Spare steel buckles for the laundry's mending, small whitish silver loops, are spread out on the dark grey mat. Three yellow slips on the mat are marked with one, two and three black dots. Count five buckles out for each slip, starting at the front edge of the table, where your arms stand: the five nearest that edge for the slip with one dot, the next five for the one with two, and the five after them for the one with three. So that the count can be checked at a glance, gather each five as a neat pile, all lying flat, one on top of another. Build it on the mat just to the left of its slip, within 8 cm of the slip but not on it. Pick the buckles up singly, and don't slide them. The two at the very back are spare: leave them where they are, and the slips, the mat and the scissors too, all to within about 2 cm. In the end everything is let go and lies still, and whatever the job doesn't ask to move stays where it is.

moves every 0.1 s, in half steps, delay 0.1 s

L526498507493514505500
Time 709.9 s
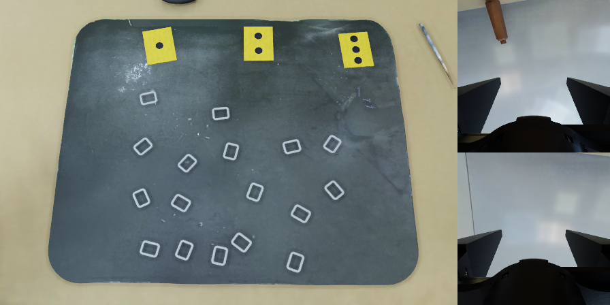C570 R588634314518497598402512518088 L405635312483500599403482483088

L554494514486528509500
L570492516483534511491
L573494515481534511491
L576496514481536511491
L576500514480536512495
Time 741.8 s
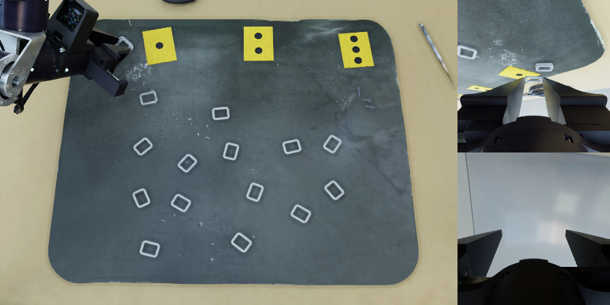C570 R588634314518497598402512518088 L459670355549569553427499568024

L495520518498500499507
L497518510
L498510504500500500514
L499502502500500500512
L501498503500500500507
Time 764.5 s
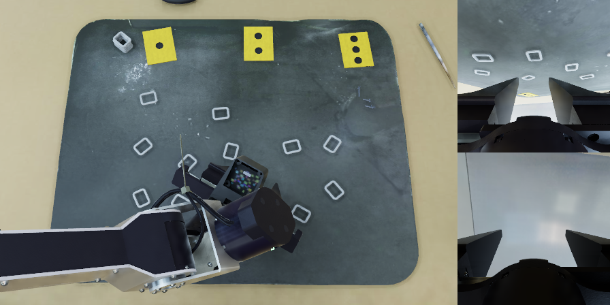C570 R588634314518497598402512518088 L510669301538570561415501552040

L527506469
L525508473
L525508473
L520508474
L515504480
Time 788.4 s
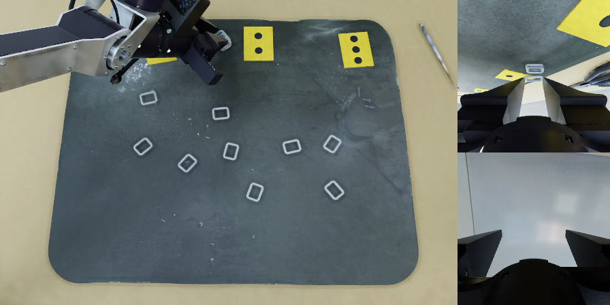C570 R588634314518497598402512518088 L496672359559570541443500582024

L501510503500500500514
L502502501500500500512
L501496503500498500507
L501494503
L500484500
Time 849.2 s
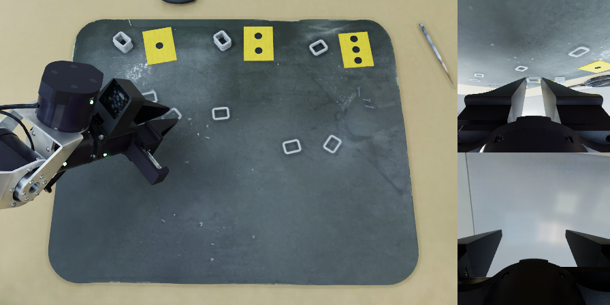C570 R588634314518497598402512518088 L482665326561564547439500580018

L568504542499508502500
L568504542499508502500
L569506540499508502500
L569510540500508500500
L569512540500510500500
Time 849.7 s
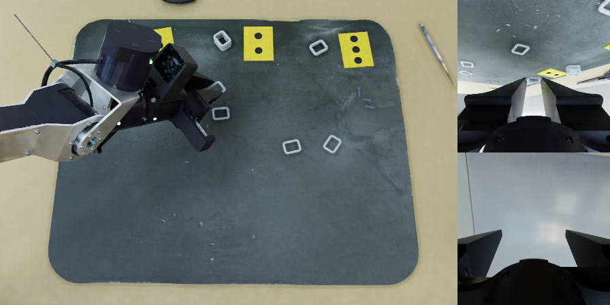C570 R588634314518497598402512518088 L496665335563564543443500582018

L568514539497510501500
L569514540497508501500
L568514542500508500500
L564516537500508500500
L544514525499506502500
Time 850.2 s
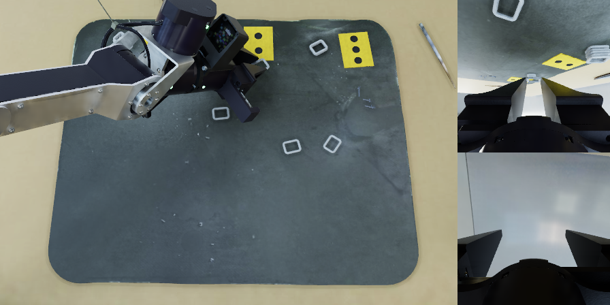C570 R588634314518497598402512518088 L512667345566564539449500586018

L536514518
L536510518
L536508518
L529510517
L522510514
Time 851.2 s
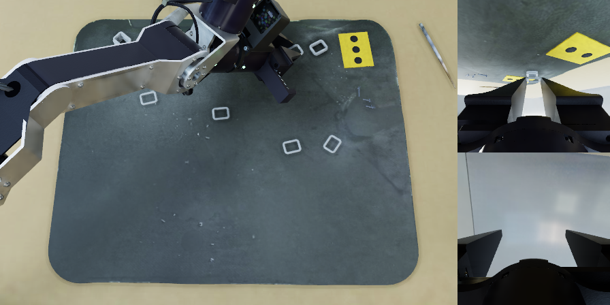C570 R588634314518497598402512518088 L524670352567565537452500588018

L510504507
L504504505
hold
hold
hold
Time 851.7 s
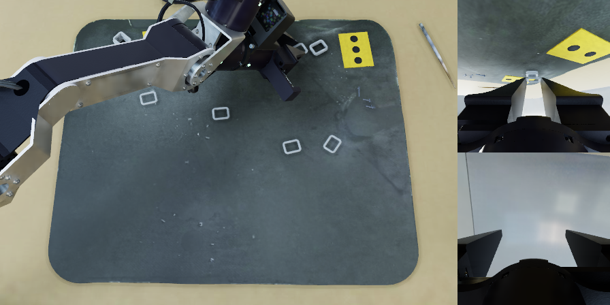C570 R588634314518497598402512518088 L525671353567565537452500588018

hold
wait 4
L522502509
L544506520
L548512520
L537520515
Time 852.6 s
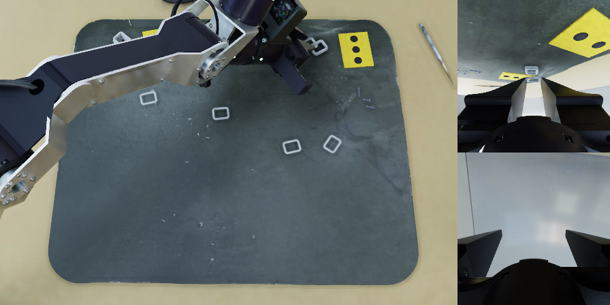C570 R588634314518497598402512518088 L531670356567564537451500587018

L519522507500500500507
L507520504
L501510503500500500514
L501502503500500500512
L499500502500500500507
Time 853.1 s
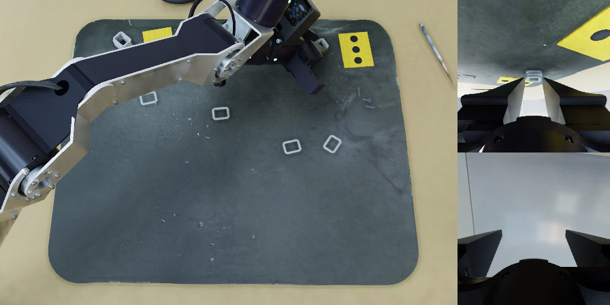C570 R588634314518497598402512518088 L534674357567565537451500587030

L499498502
L500484500
L499472502
L493460483501506498500
L485448463501514498500
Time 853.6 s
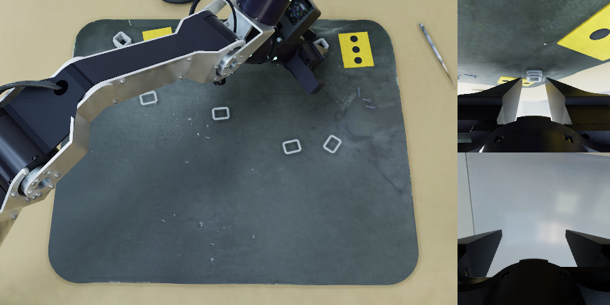C570 R588634314518497598402512518088 L533671356566565537451500587030

L479454444501518498505
L472472436501518498505
L471488429501518498500
L472494427501518498500
L474498428501518498500
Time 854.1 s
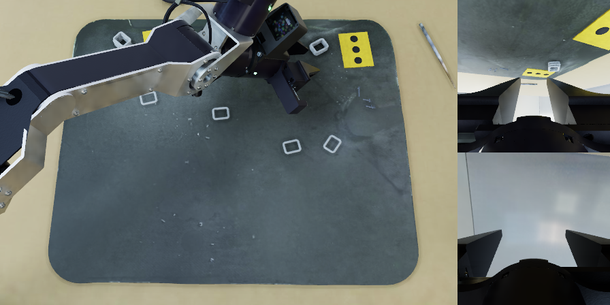C570 R588634314518497598402512518088 L528667343571565528463500593034

L473500430501518498500
L471502429501518498500
L473504434501518498500
L483500455501512498500
L487502464
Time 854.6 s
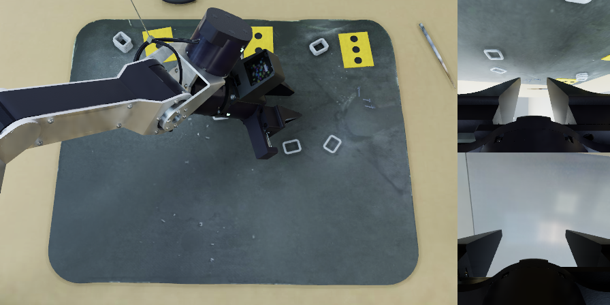C570 R588634314518497598402512518088 L521669327574565518476501597035

L487504464
L486508461
L489506469
L491502478
L493500483
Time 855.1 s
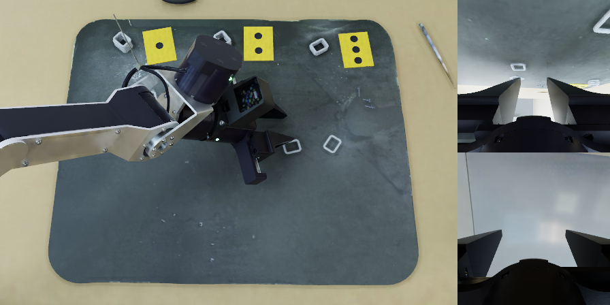C570 R588634314518497598402512518088 L519671320575565517478501598035

L492500485
L492500485
L493502483
L495502484
L497500489
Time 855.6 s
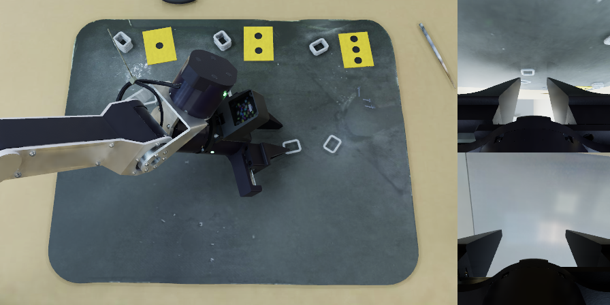C570 R588634314518497598402512518088 L518672317575564517478500598035

L497496496
L500494500
L500496500
L500496500
L500496500
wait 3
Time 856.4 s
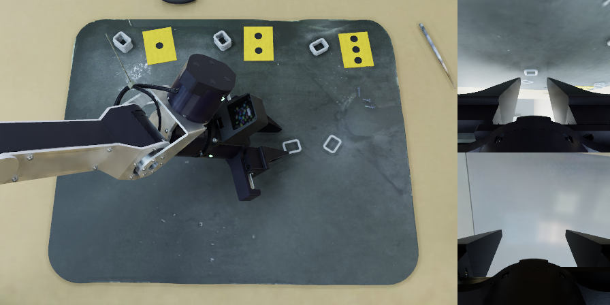C570 R588634314518497598402512518088 L518672316575564517478500598035

hold
L511512501
L524524501
L522530500
L513530500
L505518503499500502477
L502512501499500502477
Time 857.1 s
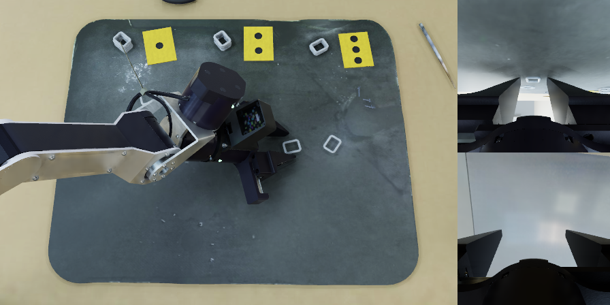C570 R588634314518497598402512518088 L521675316576563517478500598025

L499510502498500504488
L497510501498500504495
L496498498498500504495
L496486498498500504495
L501468512499492502505
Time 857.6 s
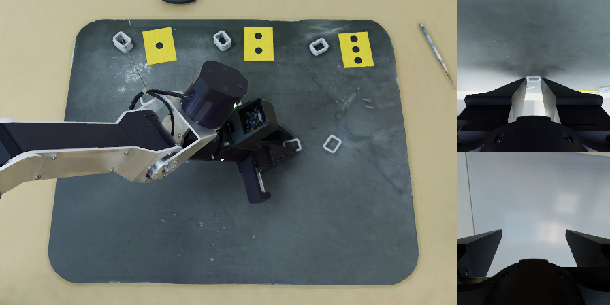C570 R588634314518497598402512518088 L521675316575564517478500598018

L507448526500484500500
L518448543502480496500
L524458555502482496500
L523480561502482501500
L521496565499480502500
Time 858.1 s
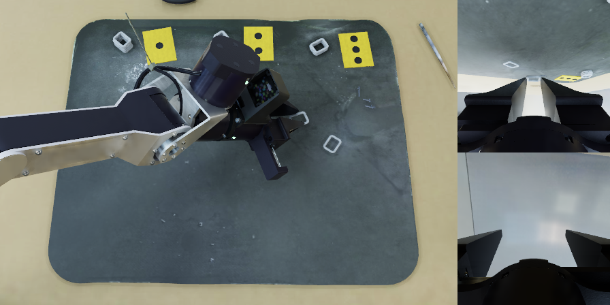C570 R588634314518497598402512518088 L524665326571564528463500593018

L518508566499480502500
L515514566499480502500
L509514543499488502500
L509518536
L509518536
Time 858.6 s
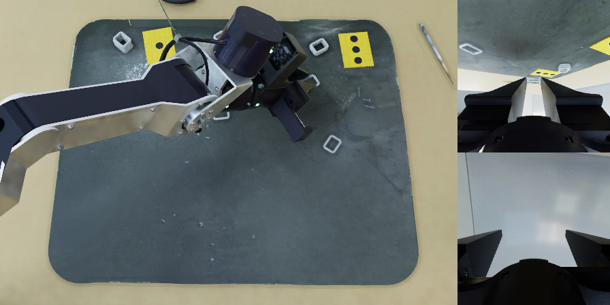C570 R588634314518497598402512518088 L528666337567564537452500588018

L508518538
L506518532
L506516523
L506512519
L505510516
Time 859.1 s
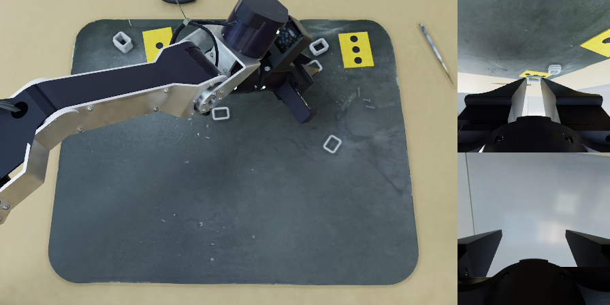C570 R588634314518497598402512518088 L529668344566564538451500587018

L503510515
L503510515
L503510515
L503510511
L500508504
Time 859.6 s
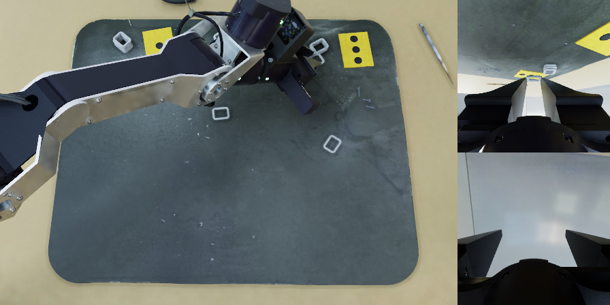C570 R588634314518497598402512518088 L530669348566564538451500587018

L499506502
L499504502
L499504502
L500506500
L500504500
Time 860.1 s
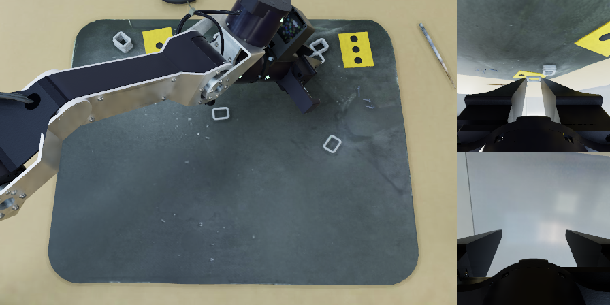C570 R588634314518497598402512518088 L530669348567565537451500587018

hold
hold
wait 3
L507504522
L515506546
L513512549
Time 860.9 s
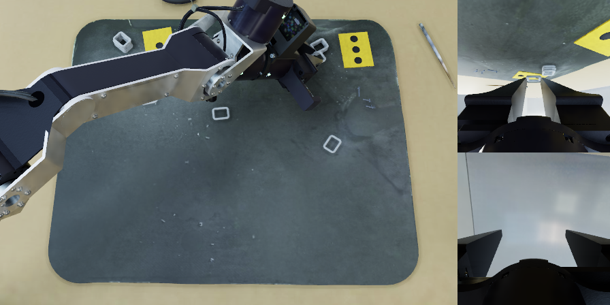C570 R588634314518497598402512518088 L532669351567565537452500588018

L509520539
L506522519498498499507
L504520506
L502512501500500500514
L502504501500500500512
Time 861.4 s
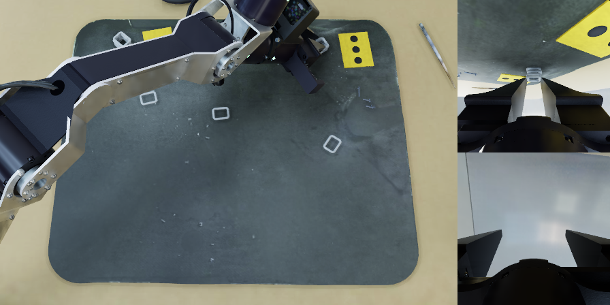C570 R588634314518497598402512518088 L533673356567564537451500587023

L500502500500500500507
hold
L500484500
L500470500
L501460480500490500500
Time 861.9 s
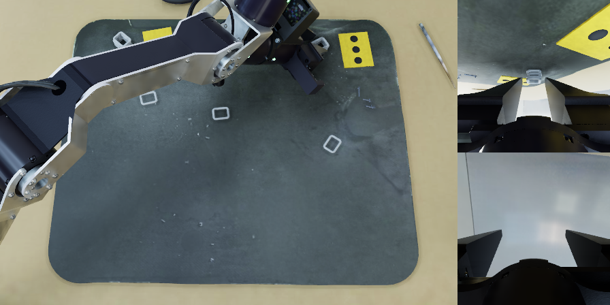C570 R588634314518497598402512518088 L533673356566566536451501587030

L502450461501478498500
L505458437504476497505
L510478420503478499505
L505494420500476500500
L504498423500478500500
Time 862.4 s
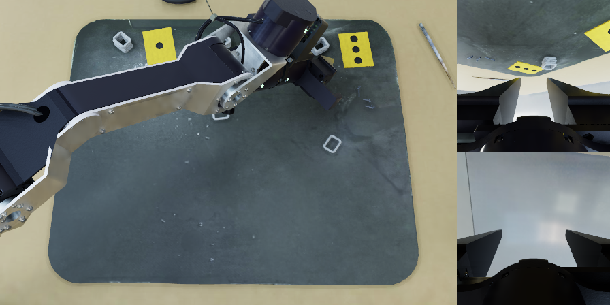C570 R588634314518497598402512518088 L533666345557565551433501574034

L503500425503478499500
L503502425503476499500
L504506423500478500500
L504508426500480500500
L501504451502488501500
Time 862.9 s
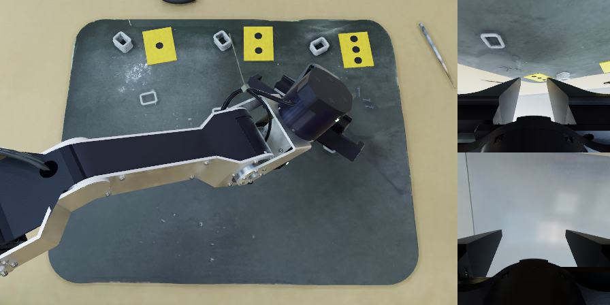C570 R588634314518497598402512518088 L533668330546564561420501560034

L501508458
L499508463
L498508465
L501504467
L500502473
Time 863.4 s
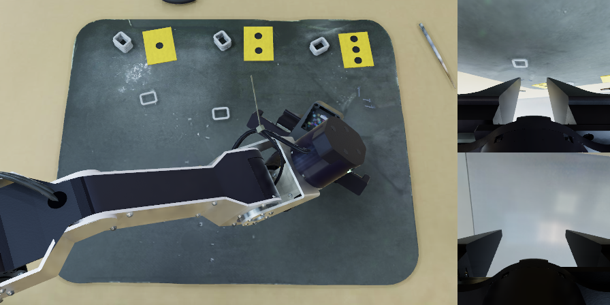C570 R588634314518497598402512518088 L533671320544565562418500557034

L499502479
L499500484
L499500484
L499500484
L499500484
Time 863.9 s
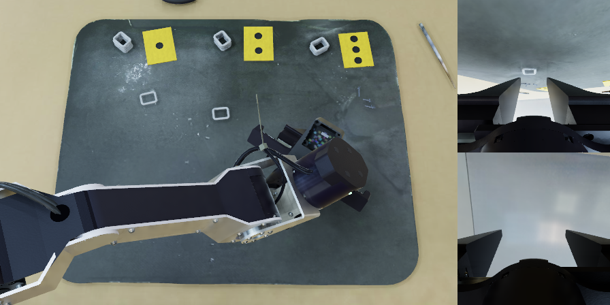C570 R588634314518497598402512518088 L533672316544565562418500558034

L499498488
L499496493
L499494497
L500494500
L500494500
L500494500
L501496498
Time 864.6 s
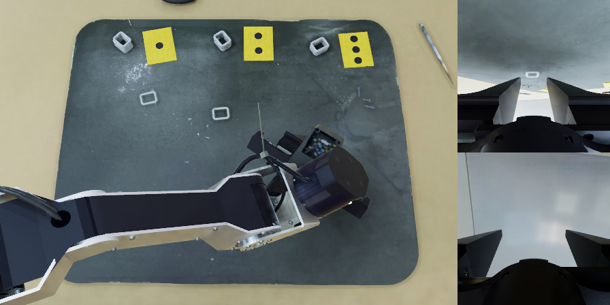C570 R588634314518497598402512518088 L533672315544564563418500557034

hold
hold
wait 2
L504512513
L510524528
L509530522
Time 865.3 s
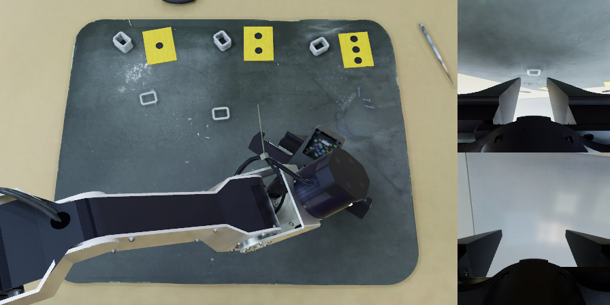C570 R588634314518497598402512518088 L534673315544564563418500557034

L503532515
L504518506499500502478
L504512502499502502478
L500512500496502503487
L498512499496502503495
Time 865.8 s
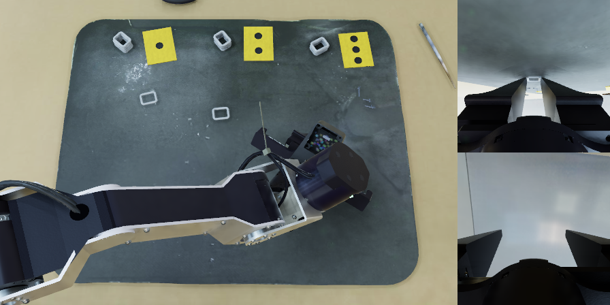C570 R588634314518497598402512518088 L535675318544563564417500556018

L498498499498502504495
L500486500498502504495
L500468509498514504505
L502450519498528499500
L497448541499530497500
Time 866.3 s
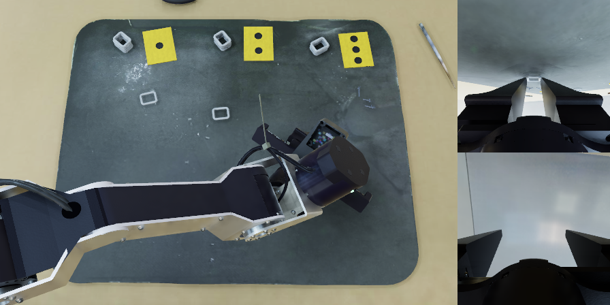C570 R588634314518497598402512518088 L535673317547565560422499563018

L493454557500528496500
L492476563499528497500
L493488566501528498500
L495496567501528498500
L495504567500530500500
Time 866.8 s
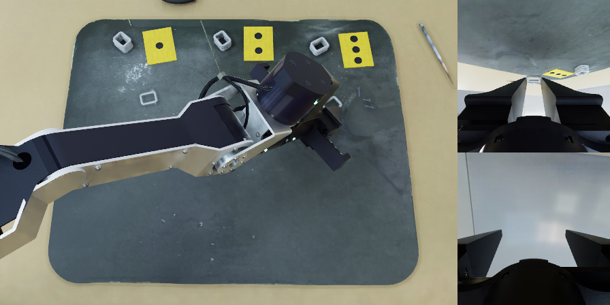C570 R588634314518497598402512518088 L535665329563564544443500582018

L495508545499516502500
L492514541
L499516533
L499518533
L496516534
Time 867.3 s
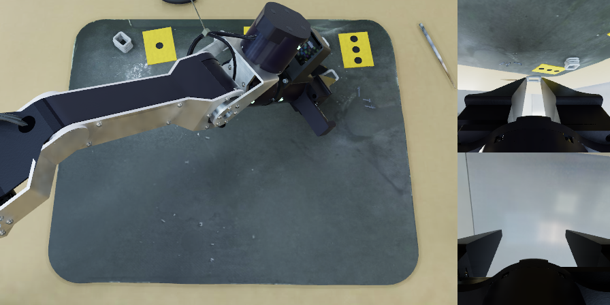C570 R588634314518497598402512518088 L534666340567564538451500587018

L497514528
L499512520
L498512517
L499512515
L498510517
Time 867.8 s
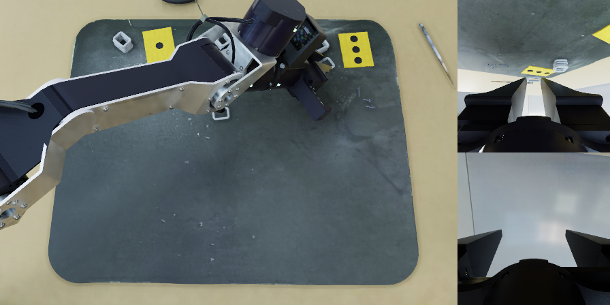C570 R588634314518497598402512518088 L534668345566564538450500587018

L498510517
L499508511
L500506504
L500506500
L500504500
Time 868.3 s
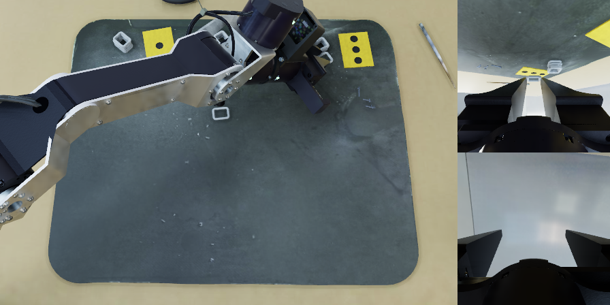C570 R588634314518497598402512518088 L533668347566564538450500587018

L500506500
L500506500
L499504502
hold
hold
hold
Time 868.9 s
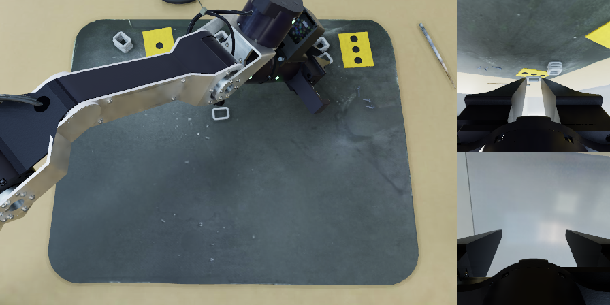C570 R588634314518497598402512518088 L533669347566565538451500587018

hold
L500504522
L500506547
L498512553
L496518543
L499522520497500501507
L500520509
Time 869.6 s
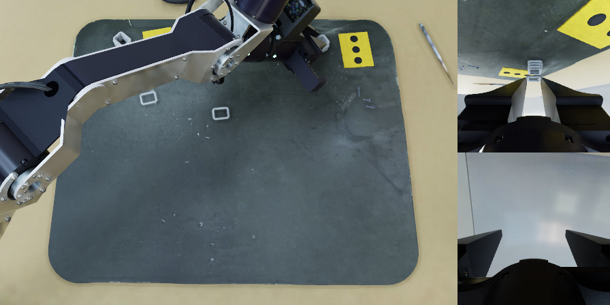C570 R588634314518497598402512518088 L533671356566565537451500587018

L501510503500500500514
L501504498500500500512
L501502498500500500507
hold
L501486498
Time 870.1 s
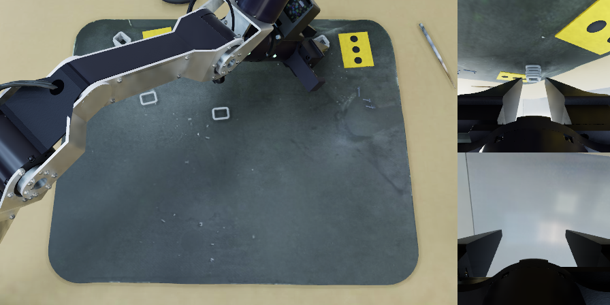C570 R588634314518497598402512518088 L533672357567565537451500587030

L501474498
L485456499500498500513
L470434502504494497513
L451436504504492497519
L436450503501492498513
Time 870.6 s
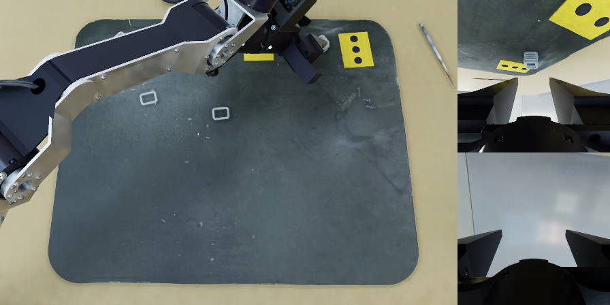C570 R588634314518497598402512518088 L530665356566565538450500587044

L429466502500492500519
L427472503501492498513
L428474501503494499519
L426476500503494499514
L426478500501492498515
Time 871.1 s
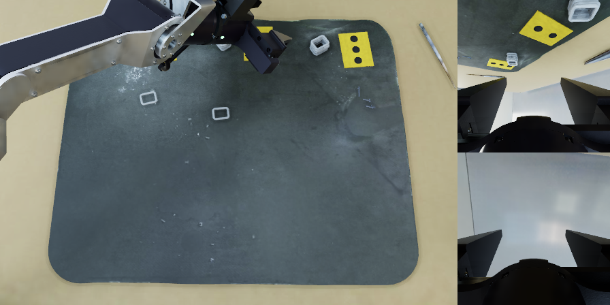C570 R588634314518497598402512518088 L513659357563565542445500584075

L426480500501492498509
L426484500503492499505
L426486500503492499500
L427488498501494498500
L426488500501494498500
